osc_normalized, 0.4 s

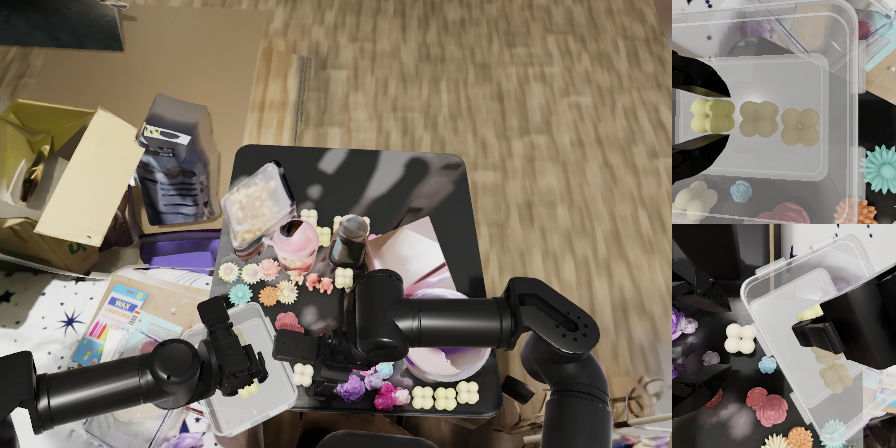R 314 96 56, 0 34 -94, 100 -1 0, 63. L 291 232 32, -1 0 -100, 47 -88 0, 44. Camera 59 42 1137, 49 2 -87, 5 -100 1

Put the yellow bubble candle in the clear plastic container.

[0.007, 0.019, -0.050, -0.002, -0.003, -0.004, -0.35, 0.000, 0.000, 0.000, 0.000, 0.000, 0.000, 0.41]
